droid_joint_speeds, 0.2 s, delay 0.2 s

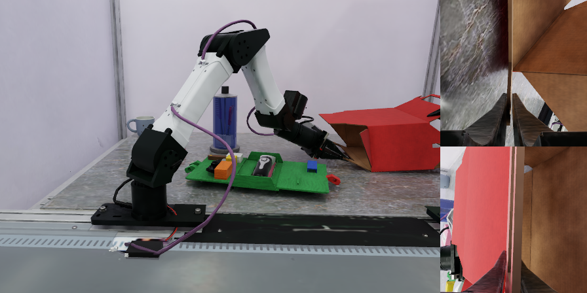R joints -39 97 49 10 -65 31, 370 -394 146, 83 50 -26, 0 -47 -89, 2. L joints -40 135 80 23 38 -64, 333 -147 32, 11 -90 -42, -3 -42 91, 3. Camera -551 157 300, 96 4 -26, 4 -100 0

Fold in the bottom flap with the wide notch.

[-0.06, -0.08, -0.07, -0.11, -0.04, -0.10, 1.00, -0.01, 0.00, 0.01, -0.01, -0.01, 0.00, 1.00]
